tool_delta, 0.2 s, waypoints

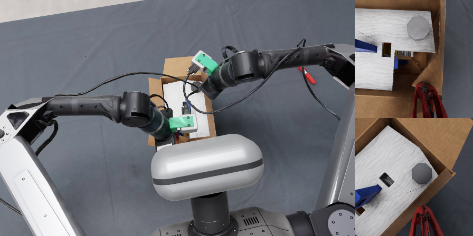R 90 1034 506, -31 91 27, 64 -1 77, 0. L -7 1044 354, 39 92 3, 10 -1 -100, 0. Camera 1287, 0 93 37, 100 0 0

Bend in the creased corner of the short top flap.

R500500500500500500500 L507496519500499500500
